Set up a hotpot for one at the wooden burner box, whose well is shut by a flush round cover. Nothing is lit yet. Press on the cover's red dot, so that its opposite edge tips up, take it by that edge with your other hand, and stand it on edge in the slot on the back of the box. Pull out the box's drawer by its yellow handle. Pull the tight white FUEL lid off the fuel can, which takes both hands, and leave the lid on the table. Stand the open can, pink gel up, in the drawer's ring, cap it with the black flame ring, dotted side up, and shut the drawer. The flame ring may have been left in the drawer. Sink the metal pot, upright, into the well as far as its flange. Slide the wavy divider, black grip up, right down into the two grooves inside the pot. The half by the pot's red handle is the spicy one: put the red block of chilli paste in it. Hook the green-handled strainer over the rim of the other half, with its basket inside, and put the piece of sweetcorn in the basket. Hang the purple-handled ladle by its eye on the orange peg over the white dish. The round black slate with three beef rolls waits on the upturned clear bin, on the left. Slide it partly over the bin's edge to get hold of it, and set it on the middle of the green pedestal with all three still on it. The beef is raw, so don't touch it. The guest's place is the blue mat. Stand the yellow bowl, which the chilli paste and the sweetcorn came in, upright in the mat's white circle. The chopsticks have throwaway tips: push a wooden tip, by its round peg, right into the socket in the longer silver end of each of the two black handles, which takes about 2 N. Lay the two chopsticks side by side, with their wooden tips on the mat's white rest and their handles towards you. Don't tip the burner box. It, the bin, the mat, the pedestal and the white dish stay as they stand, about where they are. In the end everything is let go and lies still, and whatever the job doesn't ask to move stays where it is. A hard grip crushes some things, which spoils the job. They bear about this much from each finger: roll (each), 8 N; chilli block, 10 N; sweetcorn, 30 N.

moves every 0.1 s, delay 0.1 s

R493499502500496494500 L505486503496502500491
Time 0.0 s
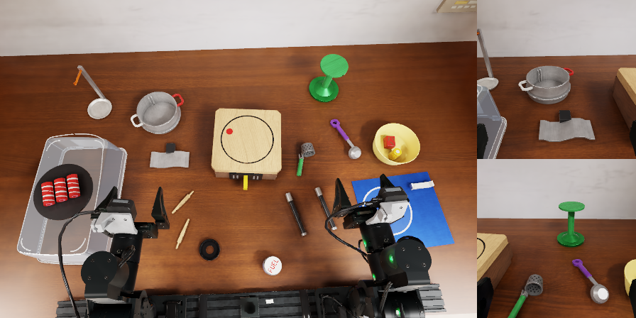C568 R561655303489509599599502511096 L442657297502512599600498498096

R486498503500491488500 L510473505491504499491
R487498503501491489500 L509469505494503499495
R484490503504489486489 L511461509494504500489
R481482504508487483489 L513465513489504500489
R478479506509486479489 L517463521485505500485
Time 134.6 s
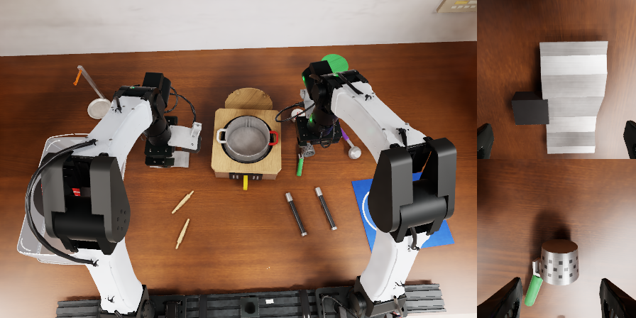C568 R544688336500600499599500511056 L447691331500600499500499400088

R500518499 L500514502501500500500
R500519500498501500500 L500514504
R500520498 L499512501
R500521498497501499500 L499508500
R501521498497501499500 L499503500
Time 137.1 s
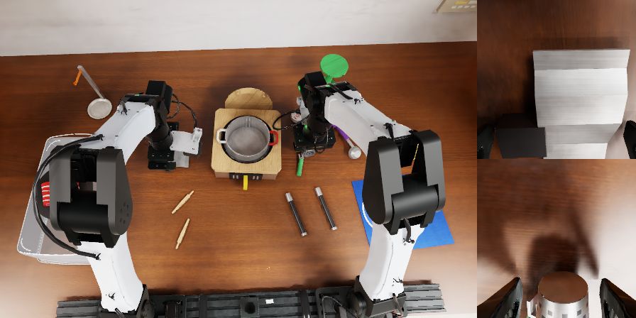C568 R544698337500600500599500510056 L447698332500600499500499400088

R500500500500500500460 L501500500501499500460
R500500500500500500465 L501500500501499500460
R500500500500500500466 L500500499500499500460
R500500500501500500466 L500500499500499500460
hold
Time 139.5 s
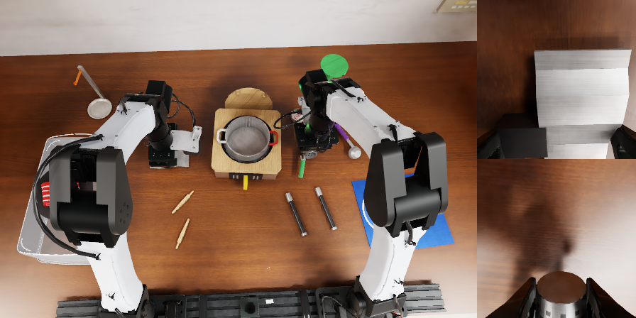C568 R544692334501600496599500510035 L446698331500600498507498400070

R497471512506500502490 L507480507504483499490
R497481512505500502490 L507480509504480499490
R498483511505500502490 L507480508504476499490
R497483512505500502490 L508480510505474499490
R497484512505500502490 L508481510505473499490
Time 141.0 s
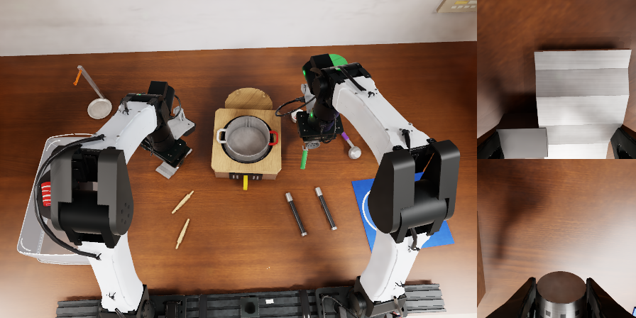C568 R544683337500600500599500510035 L448698330500600496585498448070

L510482509505473499490
L510482509505473499490
L510482508505473499490
L510482508505473499490
L510482508504473499490
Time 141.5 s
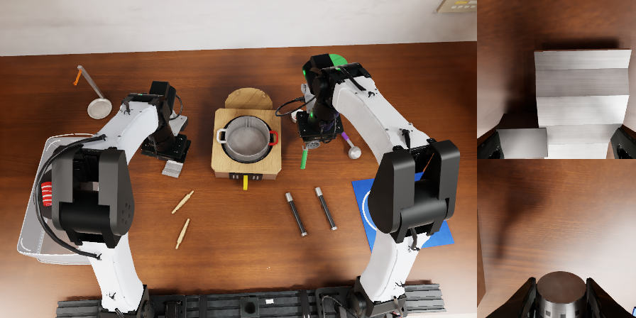C568 R544683337500600500599500510035 L449698330500600497598500480070

L510482507504473499490
L510482509505473499490
L510482509505474499490
L510482508505474499490
L510482508504473499490
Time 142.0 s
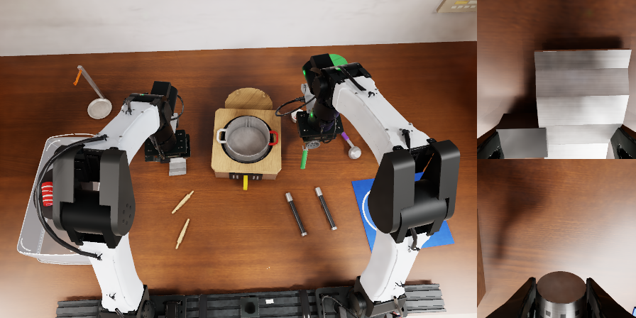C568 R544683337500600500599500510035 L449698330500600497599501514070

L510482508504473499490
L510482509505473499490
L510482509505473499490
L510482508505473499490
L510482508505473499490
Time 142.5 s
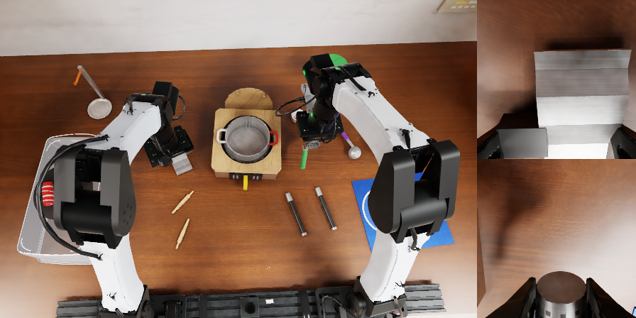C568 R544683337500600500599500510035 L450698330499600497590502544070

L509482508504473499490
L508483507504473499490
L508483508505473499490
L508483508505473499490
L508486506504474499490
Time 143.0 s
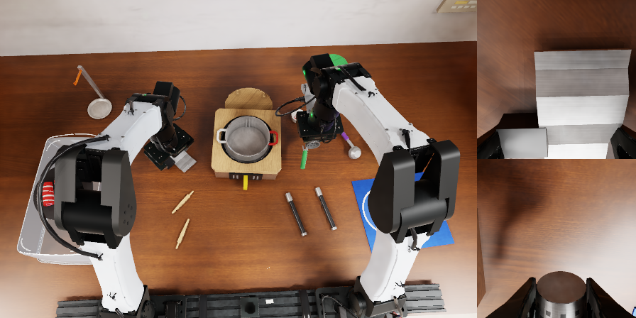C568 R544683337500600500599500510035 L451698330499600497570503572070

L508489504503475499490
L508491505503482499490
L508494506503490499490
L508497505503496499490
L508500504503499499490
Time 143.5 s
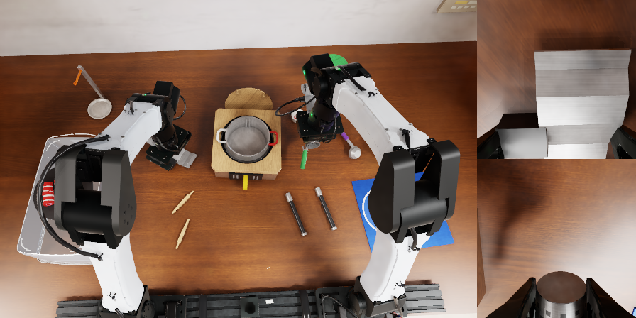C568 R544683337500600500599500510035 L451698331499600499546502589070

L507501502
L507500499
L507499498
L507500497
L507499498
L507499498
L506499498
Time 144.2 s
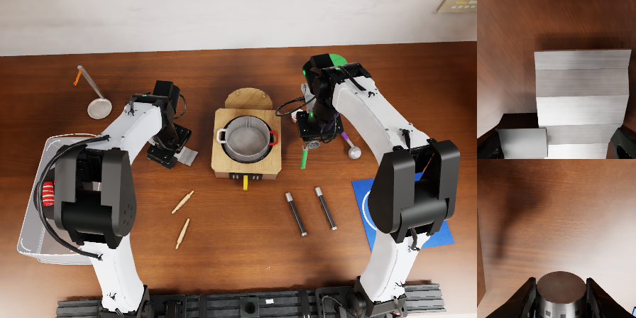C568 R544683337500600500599500510035 L451698332500600501545499589070

L505500498
L503499498
hold
hold
hold
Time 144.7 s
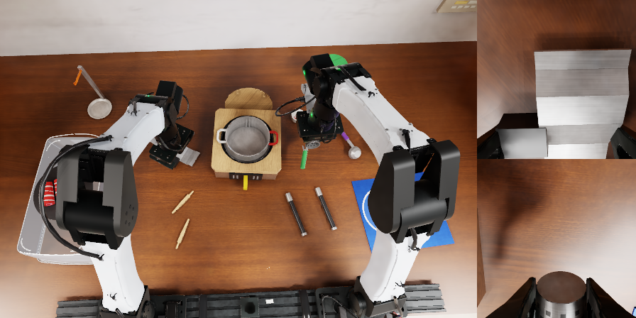C568 R544683337500600500599500510035 L453698332500600501546499589070

hold
L500500499500500500518
L499500500500500500518
L499499500500500500515
L499497504
L499497504
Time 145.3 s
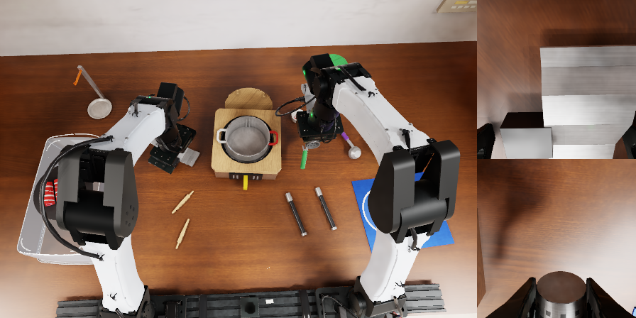C568 R544683337500600500599500510035 L453699331500600500546500589086

L499497504
L499497504
L499497504
L500482509504500500500
L501467514508501499500
L498462503508506501500
L495462489508512503500
L493472483508517505491
L492485480508520507491
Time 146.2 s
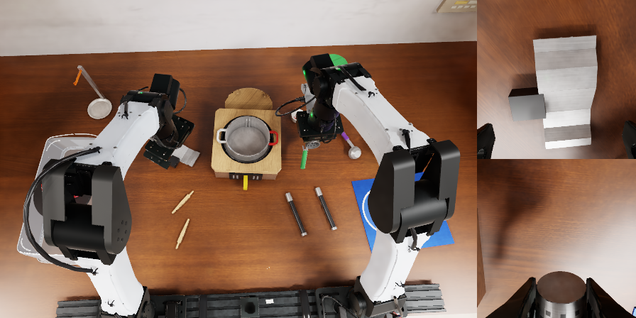C568 R544683337500600500599500510035 L453689332501600508549493587086

L492492485509522508495
L492492487510523509500
L490490489512523509493
L488490490512522509493
L490492489511522508500
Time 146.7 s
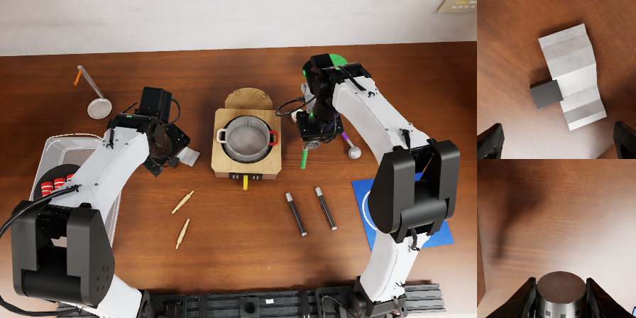C568 R544683337500600500599500510035 L451682326500597525571482568073

L492495489511523507500
L492498488511523507493
L491500488511522506493
L491503488510522506500
L493505488510522506500
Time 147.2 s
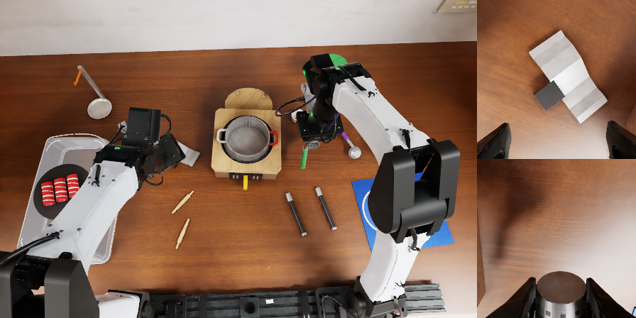C568 R544683337500600500599500510035 L450678324502590544587476543065

L494507487510523507494
L495508487511523507494
L496510487511523506500
L496512487511523506500
L498517486510523506493
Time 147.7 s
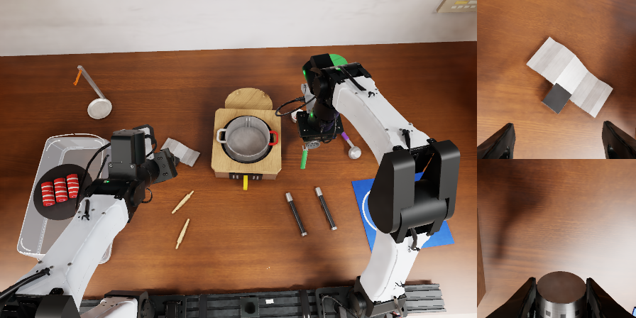C568 R544683337500600500599500510035 L447679321510580559596477515059

L499521486509524506493
L500522486509524505500
L500520486510524505500
L502519487511525504492
L504520487511525504492
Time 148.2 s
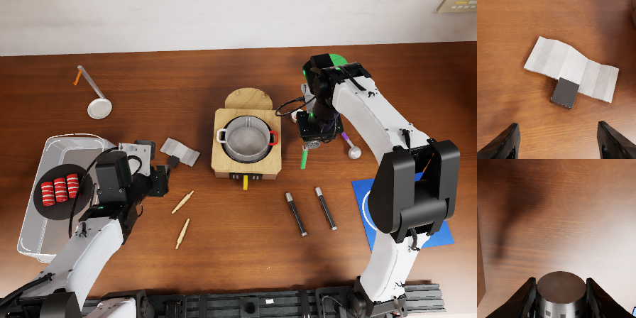C568 R544683337500600500599500510035 L445684318521570569598484487050

L506522487511526504500
L509523487511526504500
L510518493509521503500
L510513497506515502500
L507508500505509502500
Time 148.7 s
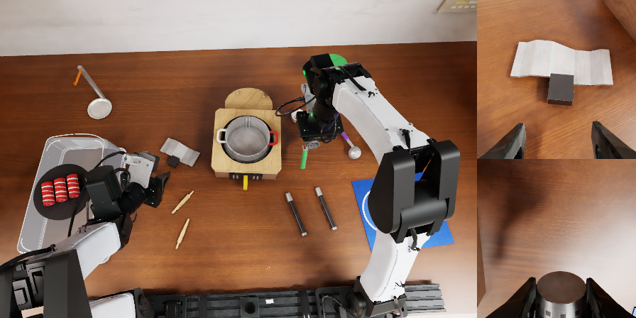C568 R544683337500600500599500510035 L444689317534560573592493462045

L504508501504506501500
L504509501503504501500
L504510500501504501500
L504510500501504500500
L504509498500503500500
